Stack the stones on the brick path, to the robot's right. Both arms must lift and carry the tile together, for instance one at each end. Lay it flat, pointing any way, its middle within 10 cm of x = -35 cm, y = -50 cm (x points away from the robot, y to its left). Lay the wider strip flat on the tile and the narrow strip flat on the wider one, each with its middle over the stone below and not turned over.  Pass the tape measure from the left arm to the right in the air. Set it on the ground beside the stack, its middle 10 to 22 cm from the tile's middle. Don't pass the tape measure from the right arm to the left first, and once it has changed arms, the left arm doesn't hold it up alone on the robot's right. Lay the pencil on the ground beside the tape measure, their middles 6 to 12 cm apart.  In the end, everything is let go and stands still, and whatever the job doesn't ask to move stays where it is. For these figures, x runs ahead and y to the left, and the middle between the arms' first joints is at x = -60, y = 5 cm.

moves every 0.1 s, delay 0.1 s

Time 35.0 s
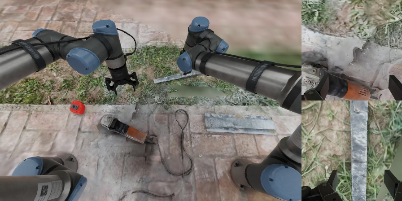C566 R551670381500600500523500403071 L467645326506597475597500524087

R501526500500499499492
R501521500
R501511500
R501506500
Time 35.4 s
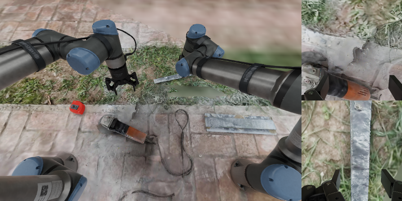C566 R552678381500600500524500403063 L467645326506597475597500524087

hold
hold
R501506500500500500494
R501512500500500500494
R501515500500500500488
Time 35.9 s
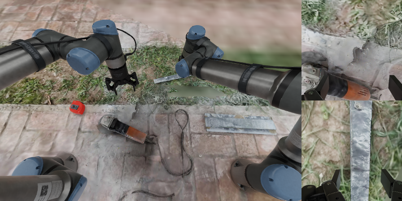C566 R552679381500600500524500403060 L467645326506597475597500524087

R500514500500500500494
R500508500500500500460
R500504500500500500460
R501500500500500500460
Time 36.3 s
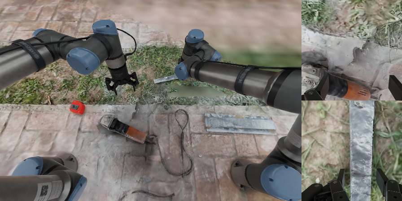C566 R552683381500600500524500403042 L467645326506597475597500524087

R501500500500500500467
R500500501500500500468
R500500500500500500468
R500493500 L494501500499498499500
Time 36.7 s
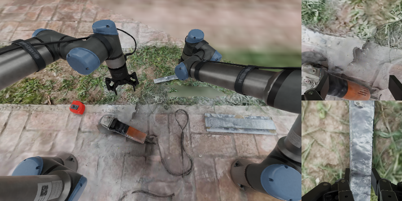C566 R552683381500600500524500403033 L467645326506597475597500524087

R500486500 L488502500499496499500
R503469498 L476505499498493498500
R505457496 L469506499498491498500
R520463480500502501490 L460508499498488498500
R533477466500504500490 L457509500498486498500
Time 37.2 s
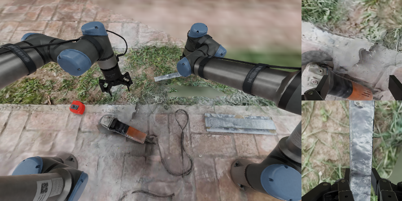C566 R553673379501600500524499403033 L458647325510596473595499532087

R544492455500506500490 L454510499498485498500
R544495455501506500490 L454509499497485497500
R545498455501505501490 L454509499498486497500
R544497454501505500490 L454509499497486497500
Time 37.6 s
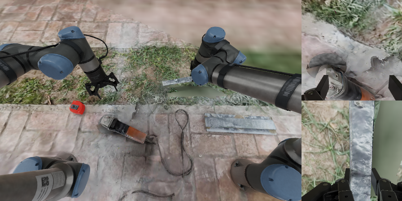C566 R568670364500600499518499402033 L442650325518595473587498549087

R544497455500505500490 L454510499498485497500
R543498455500505500490 L454509499497485497500
R544498455500505501490 L454510499498485497500
R543498454501505501490 L454509499497486497500
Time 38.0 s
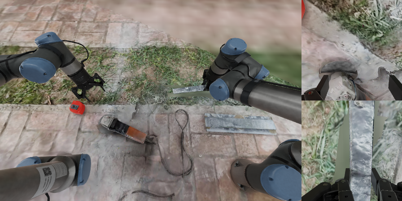C566 R583669347501600499512499401033 L426653325526593474577497564087

R544498454501505500490 L454510499497486497500
R544498454500505500490 L454509499497486497500
R544498455500505500490 L454510499497485498500
R544498455500505500490 L454510499497485498500
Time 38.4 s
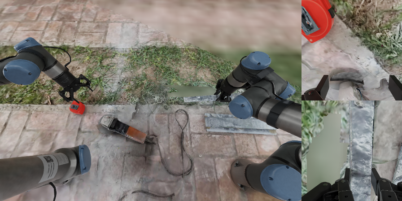C566 R599669329500600500506500400033 L409657325534591476564497577087

R543499454500505500490 L453510499497485498500
R544499454500505500490 L453510498497486497500
R544499454500505500490 L454510498498486497500
R544499454501505500490 L454510499497486497500
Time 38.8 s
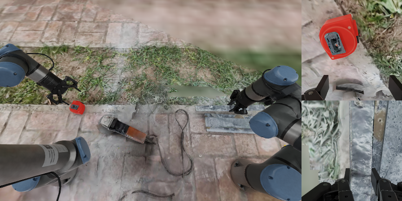C566 R614669312500600499500499400033 L392660325540589480549498587087

R542504457501505500490 L457513499497484497500
R539509459500505500490 L460516499497483497500
R525517475 L476523497498488498500
R511522488 L489527496499494499500
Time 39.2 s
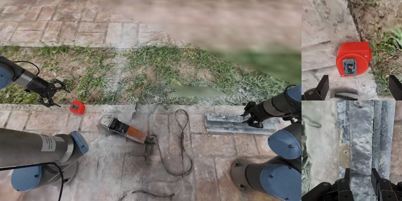C566 R628671297500600500494500400033 L377665325547587485531500595087

R501522499 L502524496
R500518499 L504518497
R500509501 L504509499
R500504501 L502505499
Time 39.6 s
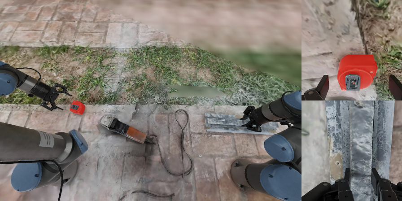C566 R630678295500600499494499400033 L377672323548587486528500596087

hold
hold
hold
hold
R500500500501500500526 L503507499499500496500
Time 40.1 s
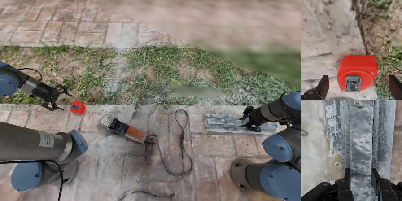C566 R630679295500600499494499400033 L377673323548587486528500596087

R499500500501500500526 L507513498499500492500
R500495500500500500526 L509516497499500492500
R500490500500500500518 L508514497499500495500
R500475500500500500506 L507512498
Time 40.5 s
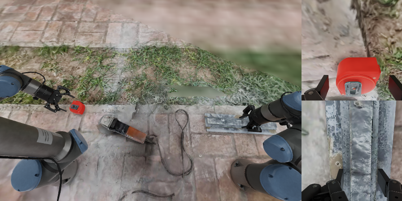C566 R630678296500600500494500400056 L379677323554583485528499596087

R500465500 L508512498
R500463500 L509511498
R500470500 L509511498
R500484500 L505507499500500500460
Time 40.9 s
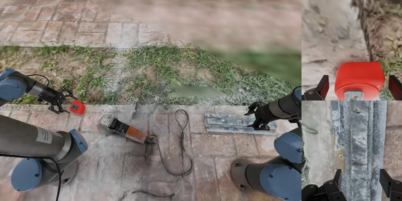C566 R630667295500600500494500400059 L382681322555582484528500596087

R500493500 L502503500500500500460
L500499500500500500460
L500499500500500500460
L500499500500500500460
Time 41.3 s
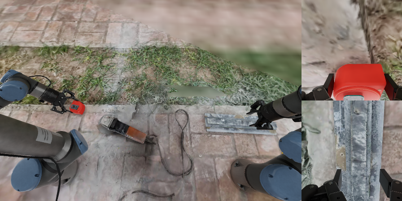C566 R630664296500600500494500400059 L383683321555582484528500596074

L500500501500500500460
hold
R489498503500500502500 L500492501
R479497507500499503500 L500484501
R459493514500499505500 L502465501
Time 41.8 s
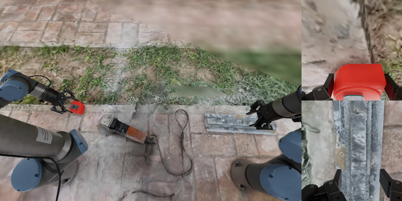C566 R630664296500600500494500400059 L383682321555582484528500596074

R448492519500499506500 L504453501
R438490522500500508506 L524455505501499501490
R437490522500500508506 L544468509501497502490
R435489523500500508509 L562484512500496502490
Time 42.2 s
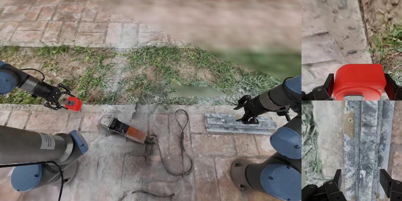C566 R610661303492600500495500400062 L387667322555582485527499596074

R435489523500499507500 L565491513500496501490
R435490523500499508506 L567496512500496501490
R436489522500500508500 L567496512500495501490
R435489522500500508506 L566496512500495502490
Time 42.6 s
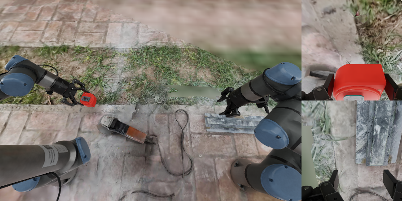C566 R590658310484599500496499400068 L407664326554583488523500597074

R435489522500500508500 L566497512500496501490
R435490522501499508505 L567497512500496501490
R436490523501500508500 L567497512500496501490
R435490523500499508505 L567496513500495501490
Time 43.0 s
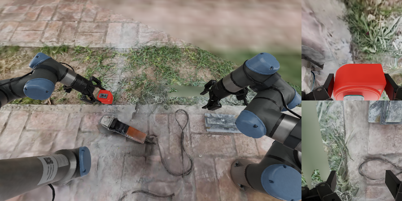C566 R564654319472596501496500400075 L434663330553584491517500599074

R435489523500500508500 L567496513500495501490
R435490522500499508505 L567496513500495501490
R436489522500500507500 L567496513500496502490
R436490522500499508509 L566497512500496502490
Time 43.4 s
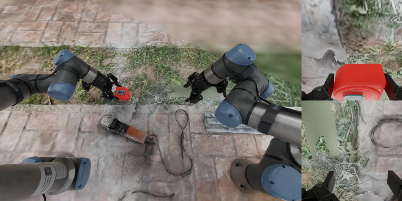C566 R541650328463593501496500400080 L458661335552585494510500599074

R435489522500500508507 L567497512500496501490
R437491521500499508507 L564497512500496501490
R439490521500500507500 L563496512500496501490
R453493516500500506500 L549497509500497501490
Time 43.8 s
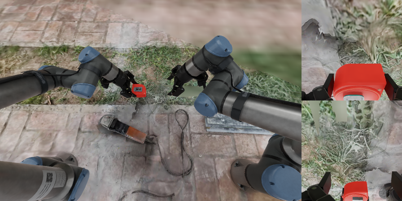C566 R519646336454589501497500400088 L481660339551586497505500600074

R464494512500500504500 L537498507500497501490
R482497505 L518499503
R491498502 L508499502
hold
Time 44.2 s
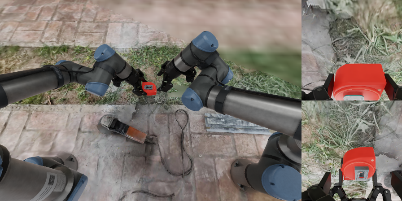C566 R507644340450587501497500400088 L493660341549587498502501600074

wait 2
R495507500
R491514500
R486522500
R485525500
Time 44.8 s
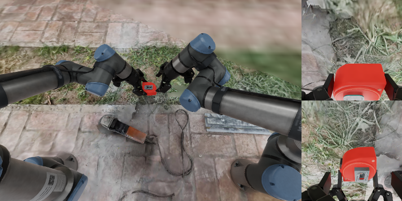C566 R505647340450587501497500400088 L493660341549587498502501600074

R487523500
R489519500
R492515500
R492514500
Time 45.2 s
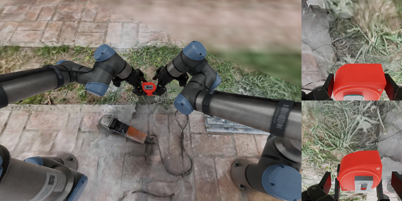C566 R501655340450587501497500400088 L493660341550587498502501600074

R493513501
R493513501
R495508501500500500460
R498502501500500500460
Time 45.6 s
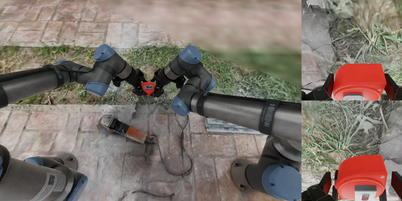C566 R498659340450587501497499400088 L493660341550587498502501600074

R500499501500500500460
R499499499500500500460
R499500499500500500460
R499500499500500500460
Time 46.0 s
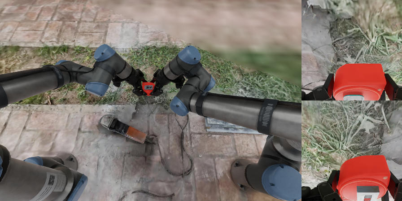C566 R498659341451587501497500400072 L493660341549587498502501600074

hold
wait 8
L500499500501500499514
L500499500501500499514
L498495500501500500514
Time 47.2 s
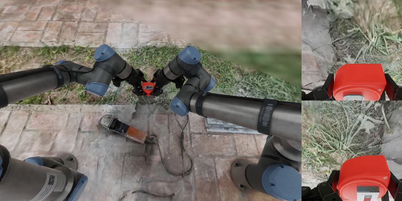C566 R498659341451587501497500400072 L493660341550587499502500600076

L496494500500500501509
L491485500
L487480500
R511500497500498500490 L476470500
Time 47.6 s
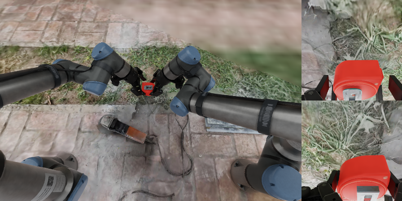C566 R498659341451587501497500400072 L491656341550587499502500600087

R521500494500497500490 L467467500
R540499489500494501490 L455469500
R551498487500493501490 L450476500
R561498484500491501490 L449484499
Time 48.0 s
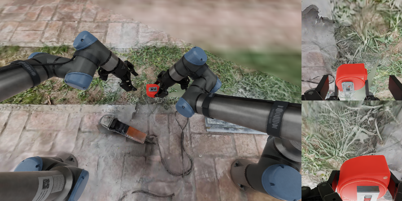C566 R504660338451587499500499400072 L481646341550587499502500600087

R563499484501491500490 L452487499
R564499483501491500490 L463492499
R564499483500491500490 L472494499
R564498483500491500490 L487498499
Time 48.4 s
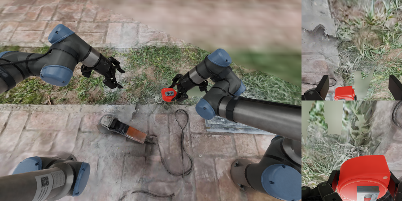C566 R529660331451587493513500401072 L463640342550587499502499600087

R564499483500491500490 L495500499
R565499483501491500490 L500502499
R564499483500491500490 L500502499
R564499483500491500490 L500502499
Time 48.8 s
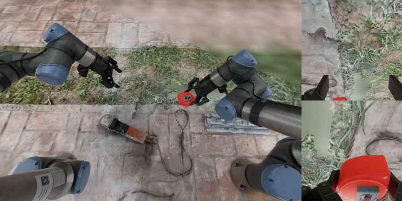C566 R549660325452587488523499403072 L461639342550587499502499600087

R564499483500491500490 L500502498
R564500482500491501490 L500502499
R564500481501491501490 L500501499
R563501479500490501490
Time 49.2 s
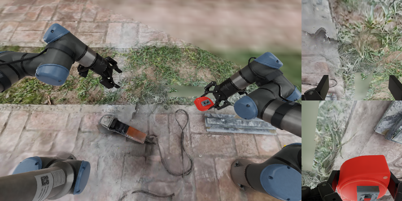C566 R575660317454587482535499406072 L461639342550587499502500600087

R563501478501490500490
R562502476500489500490
R562503475501490500490
R561504473500489500490
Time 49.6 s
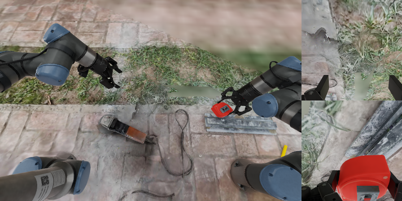C566 R598660308456587476547500412072 L461639342550587499502500600087

R561504472500490500490
R559504470500490500490
R558505469501490500490
R556506466501489500490
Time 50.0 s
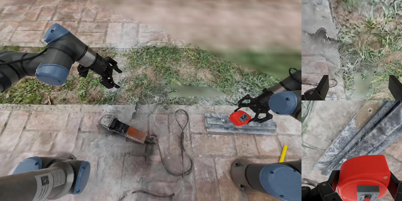C566 R619662297459586471558500418072 L461639342550587499502500600087

R555508462500488500490
R553508460500488500490
R552509459500488500490
R552510459500488500490
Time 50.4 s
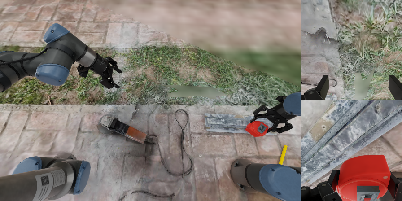C566 R636664286463586466568500427072 L461639342550587499502500600087

R552510459500488500490
R544519465500490500490
R536528470500492500490
R520531484500496500490
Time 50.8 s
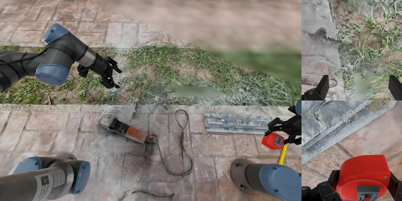C566 R655670270469587461579500438072 L461640342550587499502500600087

R509527493
R501521500
R500518500
R500510500
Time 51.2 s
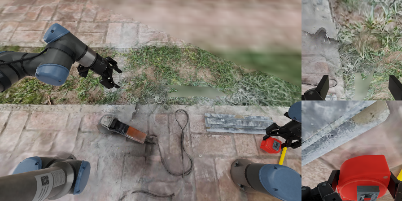C566 R659678267470587460580500440072 L461640342550587499502500600087

R500504500
hold
hold
R500500500500500500517
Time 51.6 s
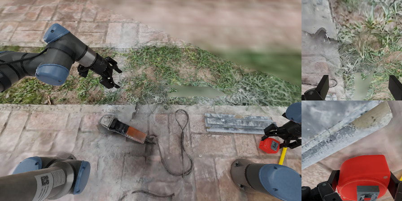C566 R659681267470587460580500440072 L461640342550587499502500600087

R500501500500500500517
R502498502500500500517
R503494503500500500513
R506484508
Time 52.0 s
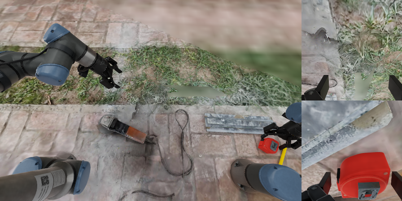C566 R659681267470586460580500440088 L461640342550587499502500600087

R508478510
R512466517
R515458520
R516454523
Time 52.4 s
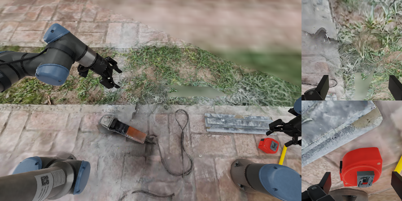C566 R662672271470586460580500440088 L461640342550587499502500600087

R516456521
R512466516
R510475512
R505489505
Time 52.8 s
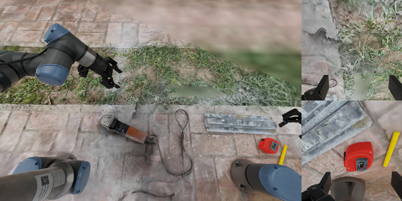C566 R667657278470586460580500440088 L461640342550587499502500600087

R503495502
hold
hold
hold
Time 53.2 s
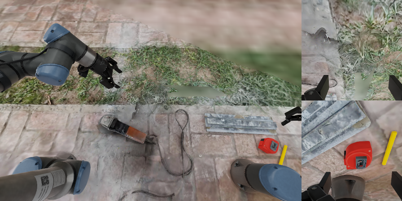C566 R668655279470586460580500440088 L461640342550587499502500600087

hold
hold
hold
hold
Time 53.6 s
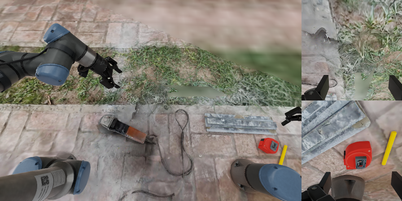C566 R668655279470586460580500440088 L461640342550587499502500600087

hold
hold
hold
hold
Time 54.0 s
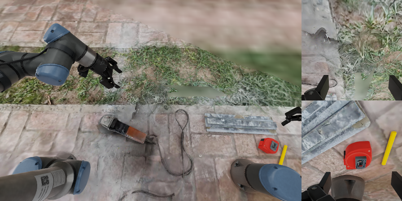C566 R668655279470586460580500440088 L461640342550587499502500600087

hold
